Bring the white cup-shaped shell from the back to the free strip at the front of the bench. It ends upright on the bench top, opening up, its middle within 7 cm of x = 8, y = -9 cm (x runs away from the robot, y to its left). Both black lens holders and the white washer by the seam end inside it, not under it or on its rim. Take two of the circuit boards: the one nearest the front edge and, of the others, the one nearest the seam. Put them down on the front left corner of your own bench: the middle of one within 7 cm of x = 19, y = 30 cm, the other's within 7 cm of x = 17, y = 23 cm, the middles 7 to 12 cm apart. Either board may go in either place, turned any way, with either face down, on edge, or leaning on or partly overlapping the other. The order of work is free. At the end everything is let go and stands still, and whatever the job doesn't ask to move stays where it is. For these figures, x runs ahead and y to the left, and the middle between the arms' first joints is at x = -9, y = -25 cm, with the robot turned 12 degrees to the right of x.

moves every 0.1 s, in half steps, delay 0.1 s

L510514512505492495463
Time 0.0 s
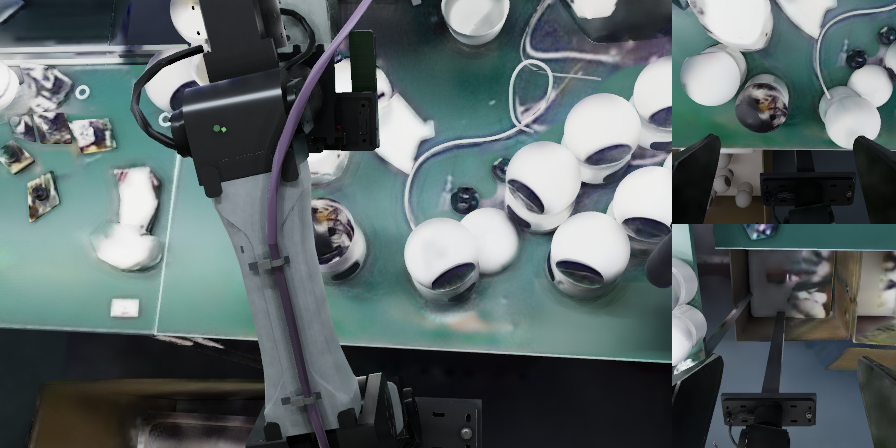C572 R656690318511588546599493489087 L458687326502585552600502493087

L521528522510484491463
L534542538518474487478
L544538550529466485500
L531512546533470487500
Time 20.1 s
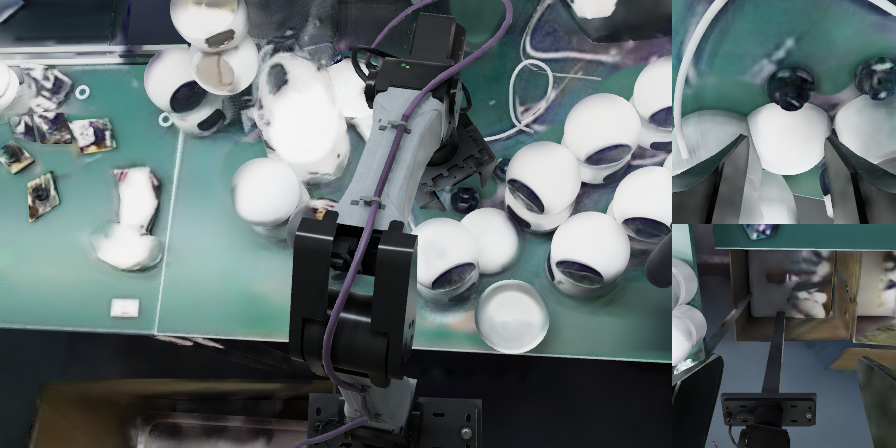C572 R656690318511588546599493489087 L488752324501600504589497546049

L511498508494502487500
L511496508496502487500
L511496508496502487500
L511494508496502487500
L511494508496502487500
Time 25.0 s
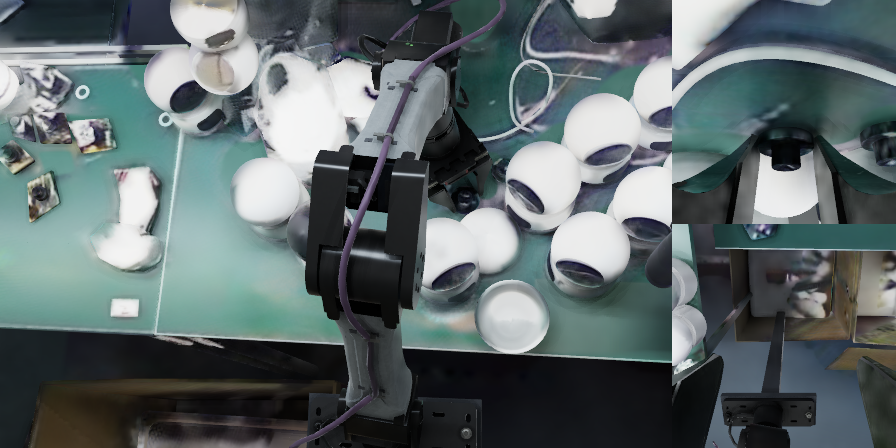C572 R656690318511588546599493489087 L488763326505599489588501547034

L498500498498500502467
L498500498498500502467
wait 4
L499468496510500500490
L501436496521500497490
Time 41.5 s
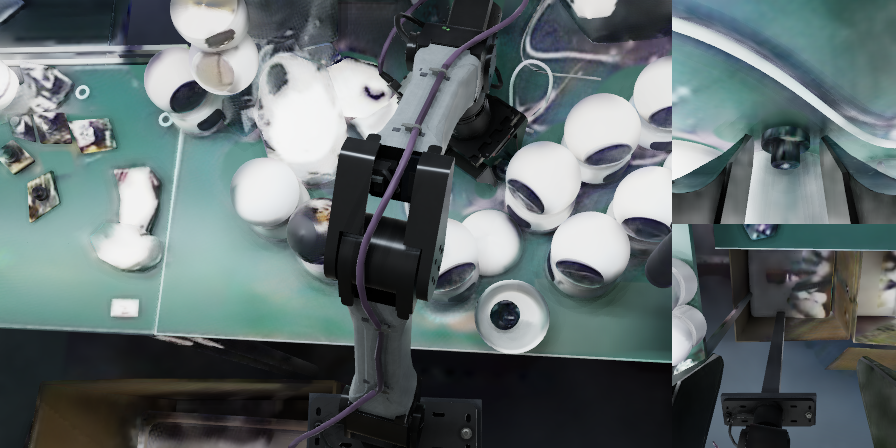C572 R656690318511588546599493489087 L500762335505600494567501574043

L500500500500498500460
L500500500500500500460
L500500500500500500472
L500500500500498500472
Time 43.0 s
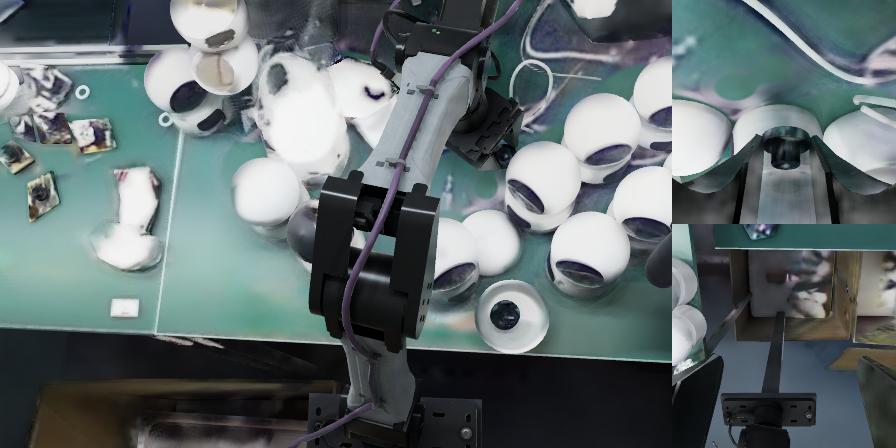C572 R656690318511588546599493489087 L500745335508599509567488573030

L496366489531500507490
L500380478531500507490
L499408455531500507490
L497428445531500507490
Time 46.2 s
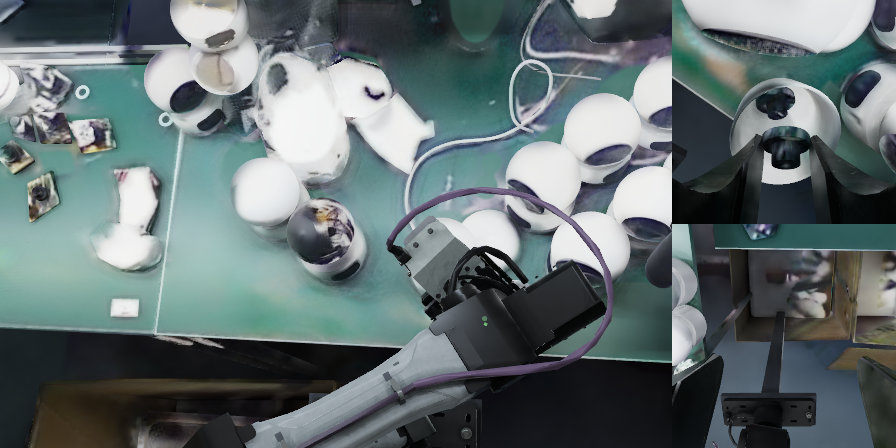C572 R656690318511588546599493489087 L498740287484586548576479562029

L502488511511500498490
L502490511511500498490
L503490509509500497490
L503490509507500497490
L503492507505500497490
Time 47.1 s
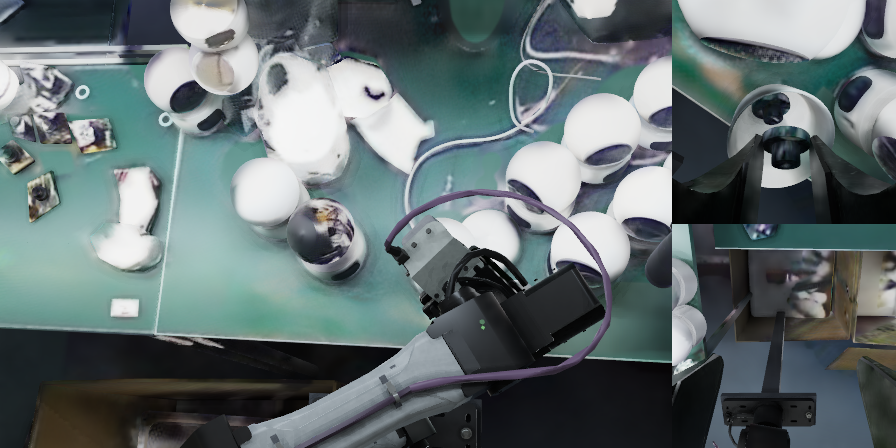C572 R656690318511588546599493489087 L497739288484584551576477561029

L506498501
L506498501
L504500501
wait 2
L504512501497500508490
L504524501491500515490
L506534503488500522490
L504536503488500524490
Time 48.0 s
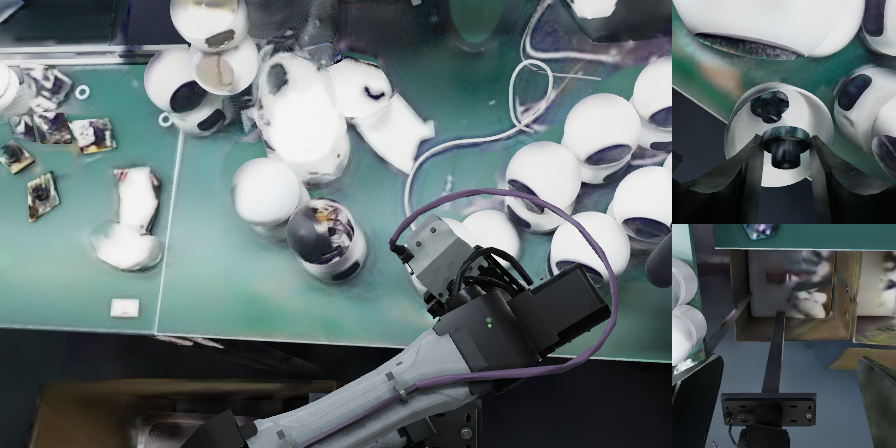C572 R656690318511588546599493489087 L498741288480585549577483561029

L504530503489500520490
L504522503491500515490
L504520503494500513490
L500522502493500515490
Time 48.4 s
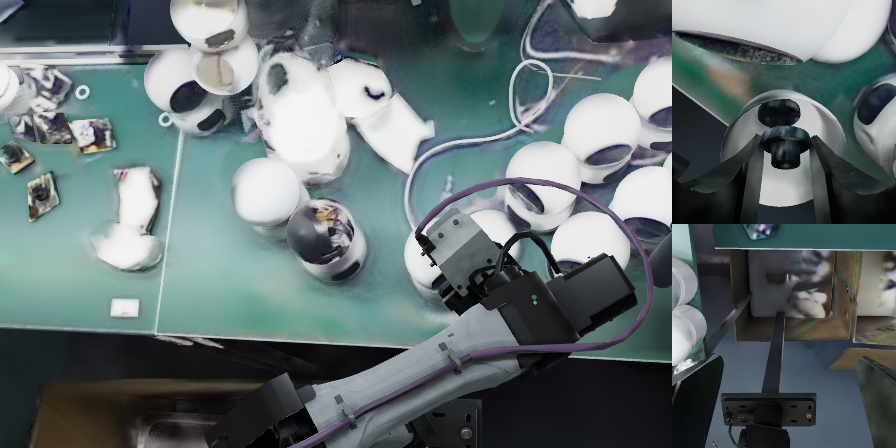C572 R656690318511588546599493489087 L499745288472585545578493562029

L498522500491500515490
L498522500491500517490
L498516500494500513490
L496512499494500509490
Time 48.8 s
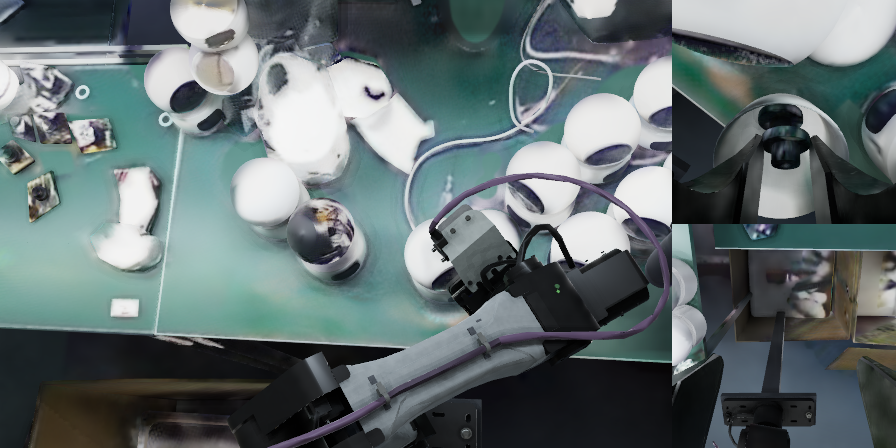C572 R656690318511588546599493489087 L500748289466585542578501562029

L494508499497500506490
L494506499497500506490
L492506497497500506490
L492506497497500506490
L492506497497500506490
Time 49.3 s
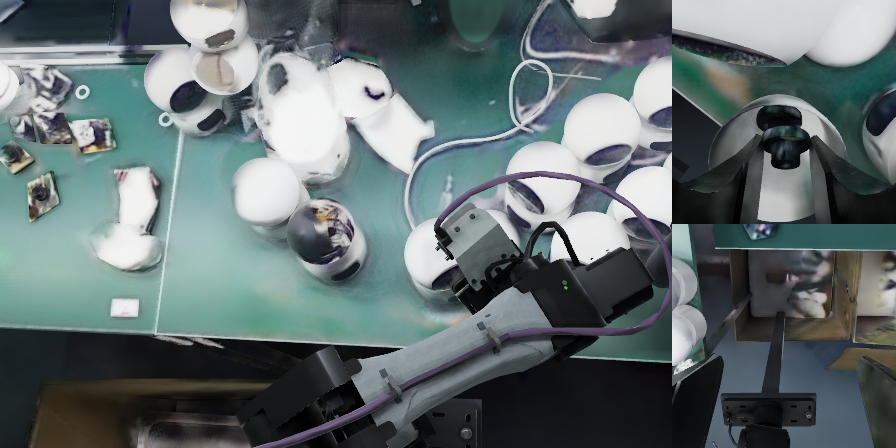C572 R656690318511588546599493489087 L500748289466584541578501562029

L492504497
L494502497
L494500499
L494500499
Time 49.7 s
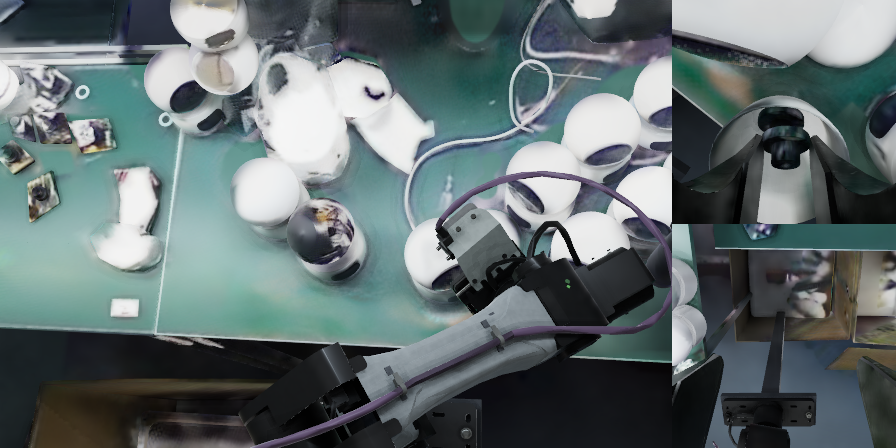C572 R656690318511588546599493489087 L500749289465584541578503562029

L494500499
L494500497
L496500497
L496500497
L494500499
L494500499
L496500497
L496500497
L496500497500502502514
L496500499500500502508
L496500499500500502507
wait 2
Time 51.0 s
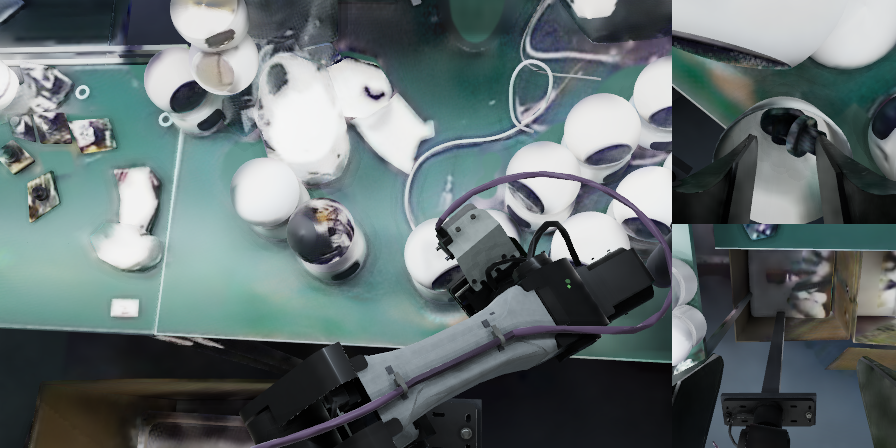C572 R656690318511588546599493489087 L499749288464584541578503562038

hold
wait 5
L500486498506500491500
L500472498509500481500
L496454499517500468500
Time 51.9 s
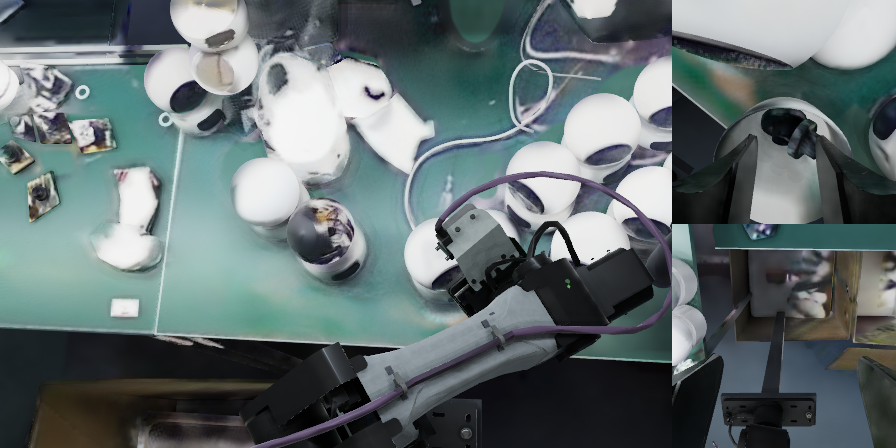C572 R656690318511588546599493489087 L500748289466584542578500562038

L490446496521500459500
L481450495521500459500
L478458496521502461500
L478468498518502466500
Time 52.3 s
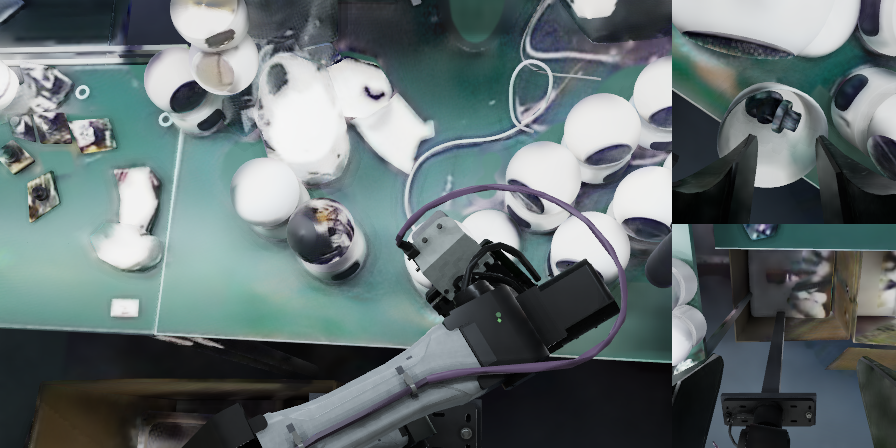C572 R656690318511588546599493489087 L498737288487584553575473560038

L482476501515502470500
L471472505509502483500
L458464507501502494500
L444462509496502499500
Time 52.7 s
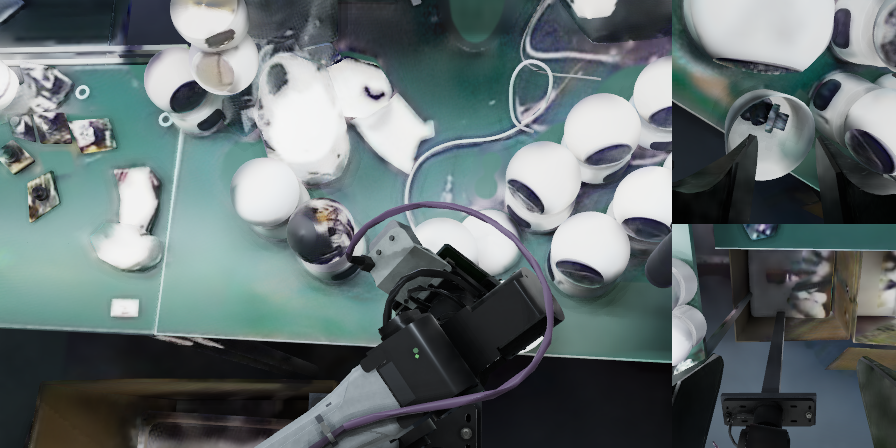C572 R656690318511588546599493489087 L491732290493580559570462560038

L442456509494506501500
L442456509496510499500
L469468503498518498500
L470472507499520496500
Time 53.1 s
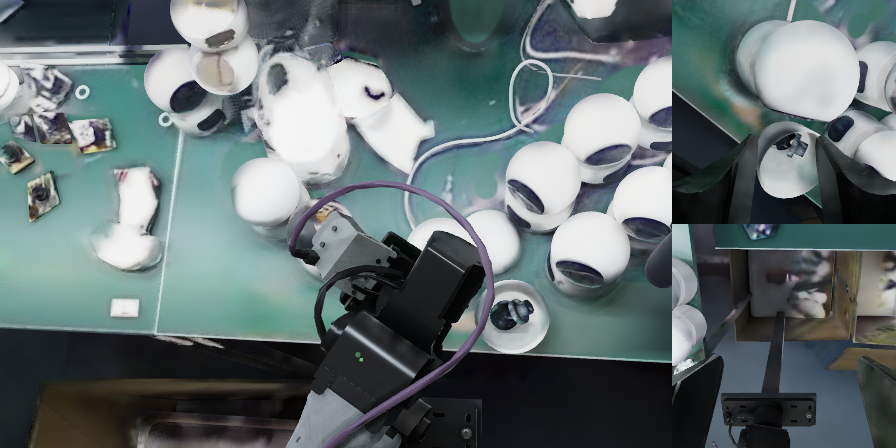C572 R656690318511588546599493489087 L477727292483582555565467568038

L465472513501522496500
L447464526505516495500
L472466524509524493500
L474468532513528496500
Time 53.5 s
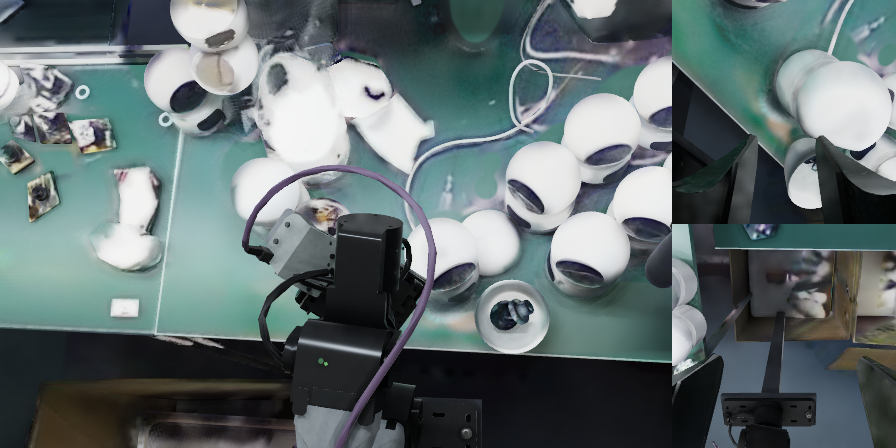C572 R656690318511588546599493489087 L465726291479585548562474574038

L469468541514530498500
L447466552516520501500
L461466554520522501500
L457466564524524504500
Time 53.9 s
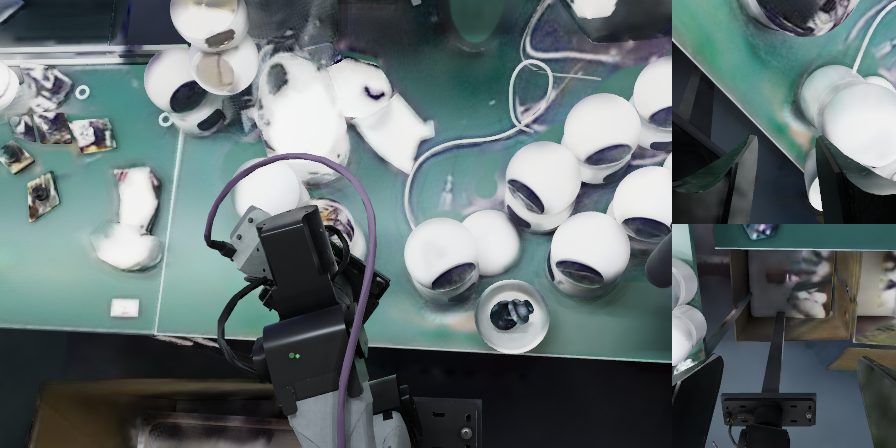C572 R656690318511588546599493489087 L458726290480588543564478574038

L444464570525522506500
L423464574527516509500
L440466569529516511500
L438466571528518513500
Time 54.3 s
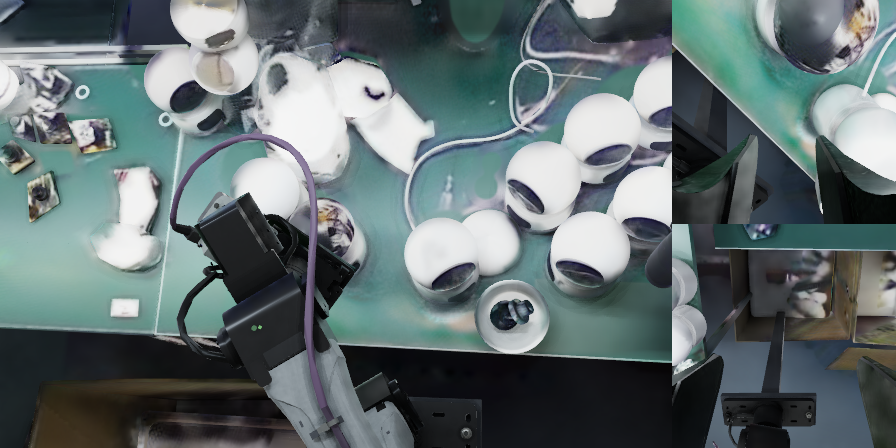C572 R656690318511588546599493489087 L448726294481590540565480574038

L429464573528516515500
L408462576528510515500
L425466571526510514500
L426470569526512514500
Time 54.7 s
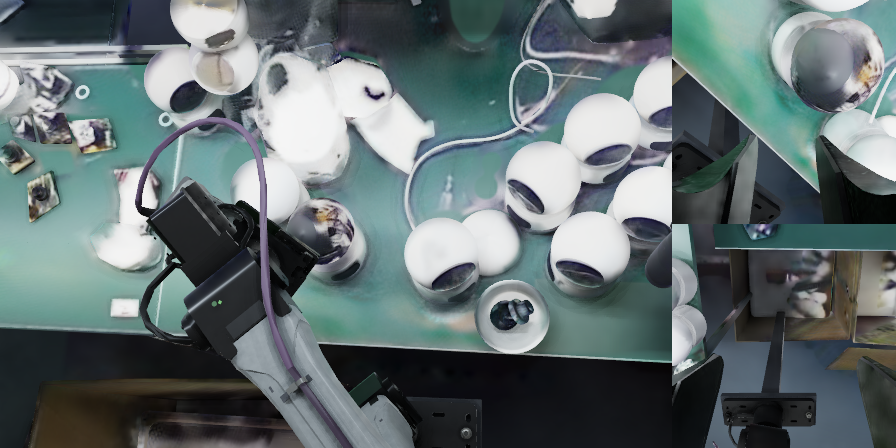C572 R656690318511588546599493489087 L439725297480590540566482573038

L420468570528510517500
L401468573527508519500
L418470567525508518500
L418474567525508518500
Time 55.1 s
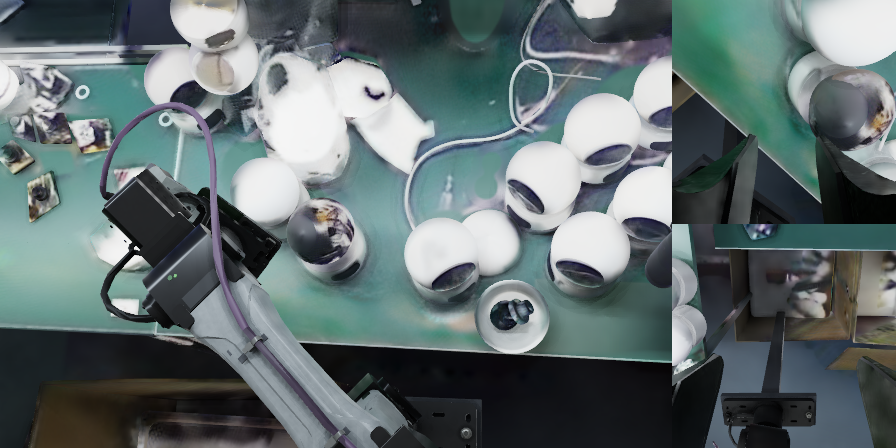C572 R656690318511588546599493489087 L428726301479590539566484573038

L412474568525508518500
L395478572523506520500
L412478565523506518500
L412480565523506520500
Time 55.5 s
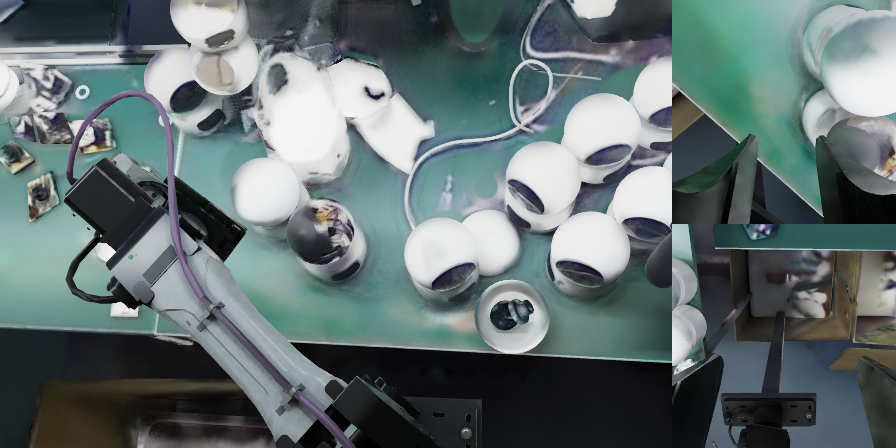C572 R656690318511588546599493489087 L419727305477589538566486574038

L406482564523506522500
L391486569523504522500
L409484562521504520500
L407486562521504522500
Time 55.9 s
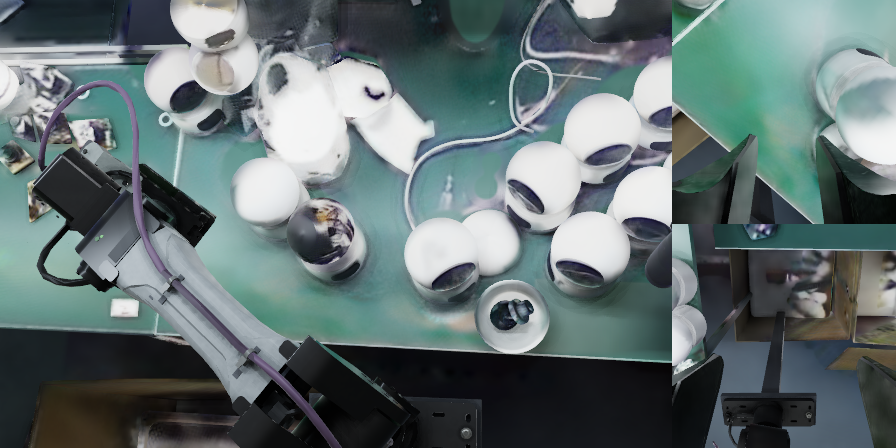C572 R656690318511588546599493489087 L408730310474589538566488574038

L403488561520504524500
L388494563518502523500
L404492555519502521500
L402490555518502523500
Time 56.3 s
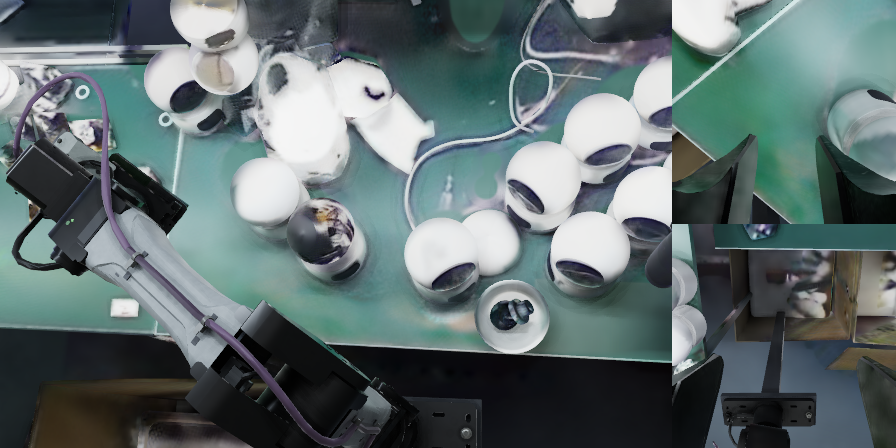C572 R656690318511588546599493489087 L398733314473588538566489574038

L397490556516502525500
L383494560516502527500
L400492552516502523500
L401494548516500523500
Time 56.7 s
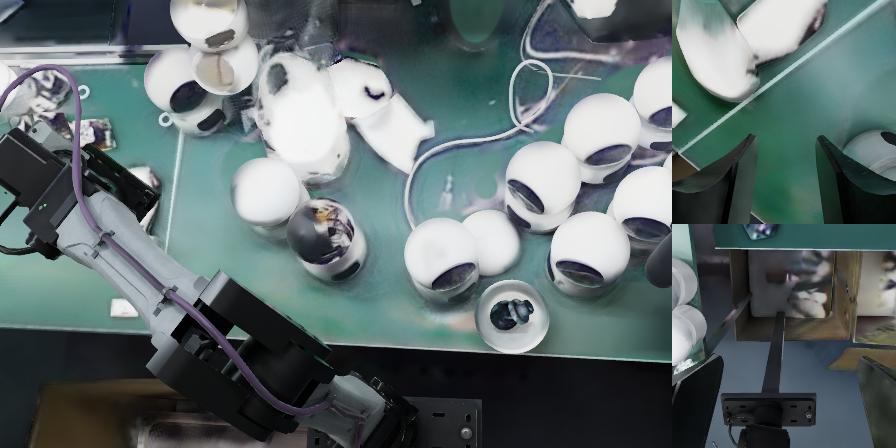C572 R656690318511588546599493489087 L387737319469588537566491575038

L396492552514500525500
L381498557514500525500
L401496548514500523500
L401496544514500523500
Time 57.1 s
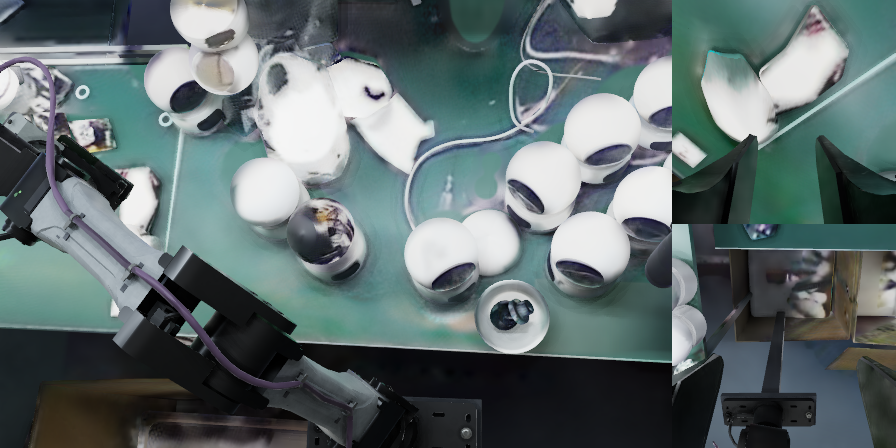C572 R656690318511588546599493489087 L377740323466587536565494576038

L397494546514500523500
L381498555514500525500
L401498544513500522500
L404500541511500522500
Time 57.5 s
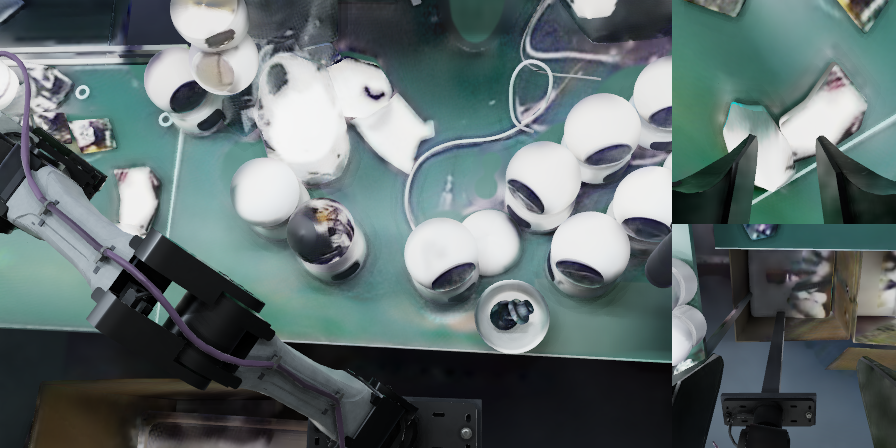C572 R656690318511588546599493489087 L367743327463586535564496576038

L402498543511500522500
L395496545513500522500
L409502538511500518500
L424504530510502516500
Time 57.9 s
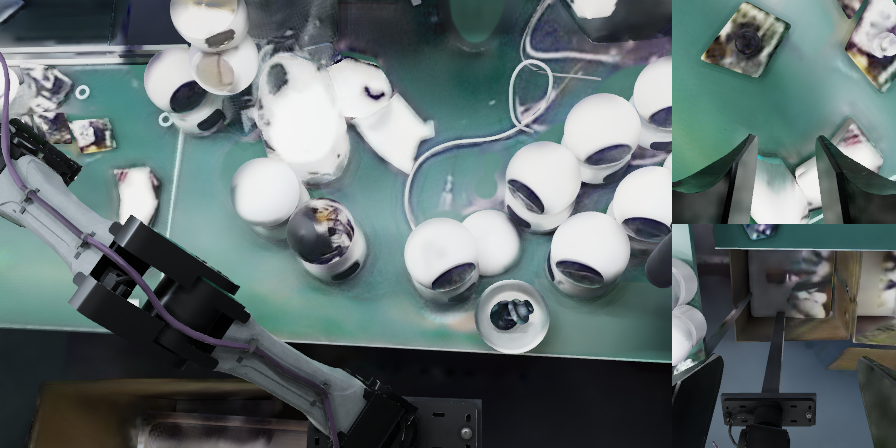C572 R656690318511588546599493489087 L355746331458584535563500577038

L435500526508502513500
L443496523508502513500
L450496518508502511500
L457498515507502509500
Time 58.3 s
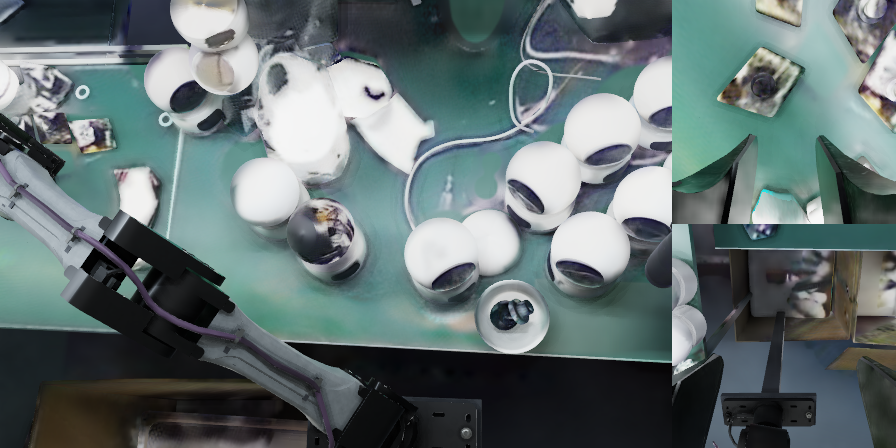C572 R656690318511588546599493489087 L350747334455582535563502577038

L459498515507502509500
L459500515507502509500
L461500516507502507500
L463500514507502507500
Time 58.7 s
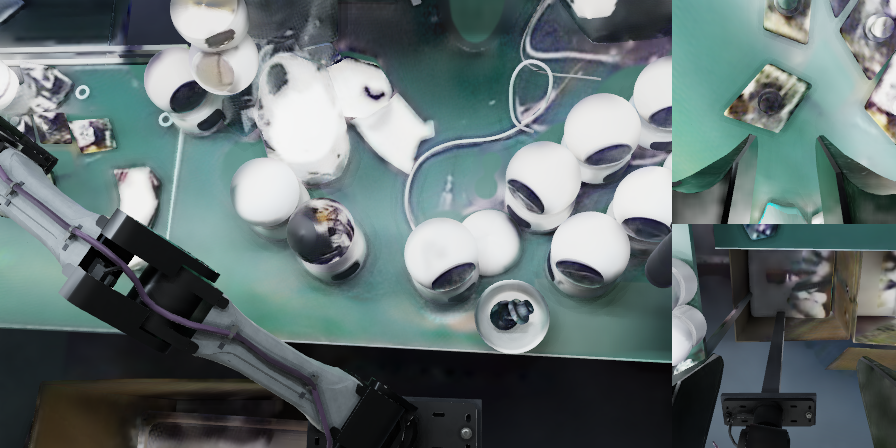C572 R656690318511588546599493489087 L346748335454582534563503578038

L468498511509502508500
L474496508507502507500
L476496510509502508500
L478494511509502508500
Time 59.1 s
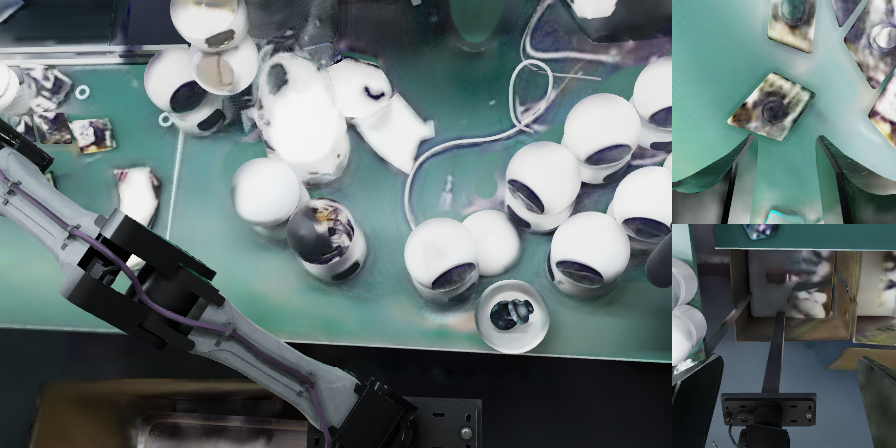C572 R656690318511588546599493489087 L345748335454582534563503578038

L476494512509502508500
L478494513509502508500
L479494515509502508500
L483492515507502507500
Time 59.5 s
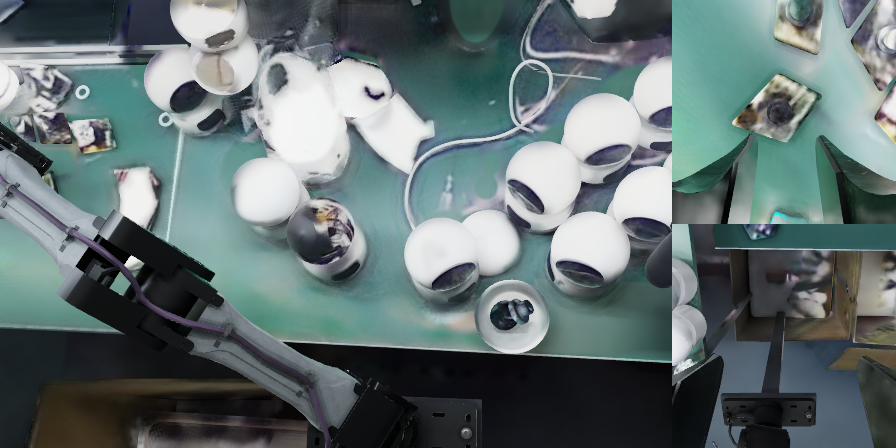C572 R656690318511588546599493489087 L344749334453581534562504578038

L488490514507504507500
L494492513506504503500
L499496508
L501498504
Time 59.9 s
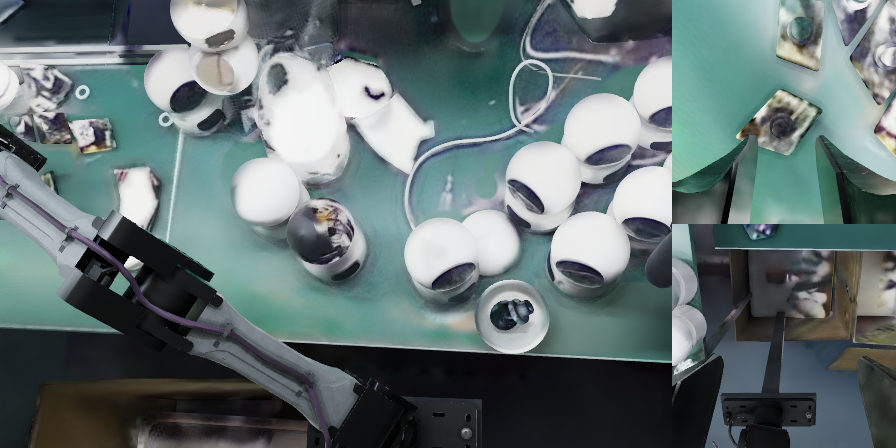C572 R656690318511588546599493489087 L342747336451579537563503578038

hold
hold
hold
L503502496
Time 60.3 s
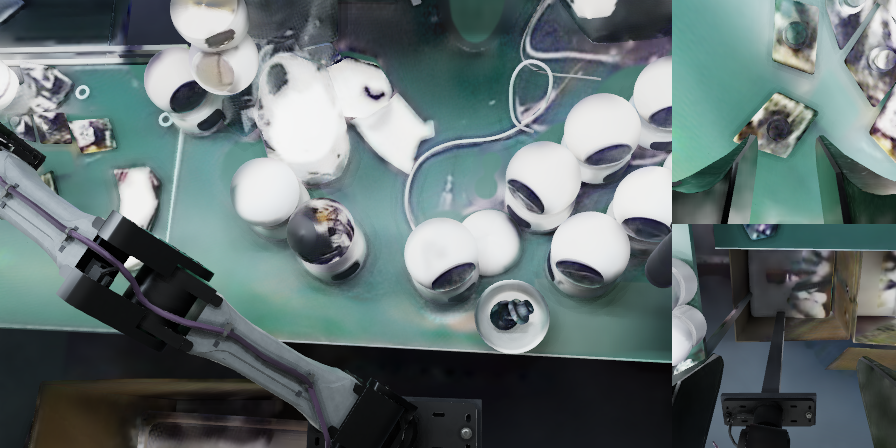C572 R656690318511588546599493489087 L342747336451579538564503577038

L503504496
L503502496
L503502496
L503502496
L502502498
L503516492496498497500
L502528488495498495500
L501542484495496493500
L501550482493496491500
L503542484495496493500
L504536490495498493500
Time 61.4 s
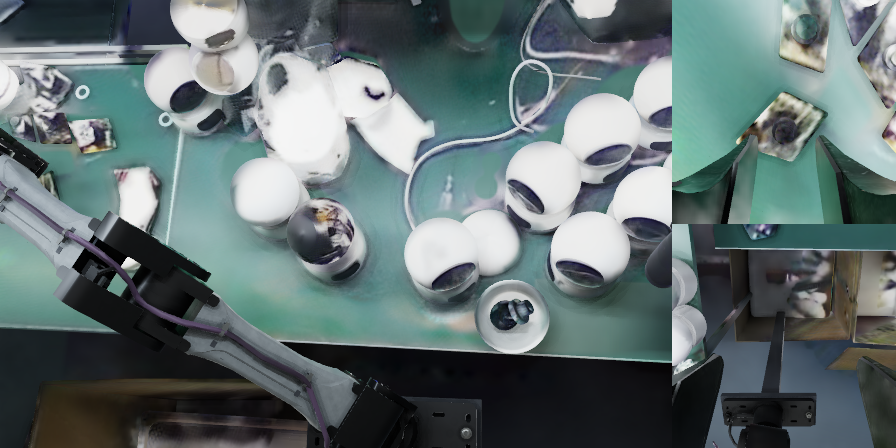C572 R656690318511588546599493489087 L341752335453581535563502578038

L505530497497498495500
L505532497497498495500
L504530499497498495500
L502526498
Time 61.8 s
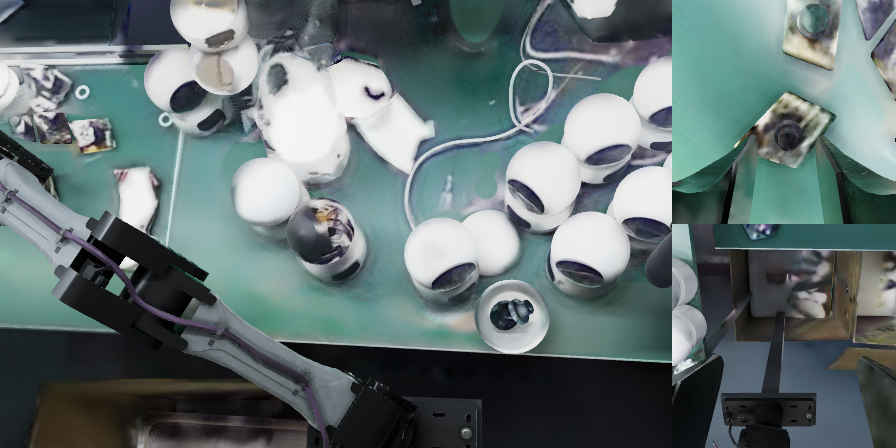C572 R656690318511588546599493489087 L342756334455582534563502578038

L502526500496500497500
L500520500
L500514500
L498504502
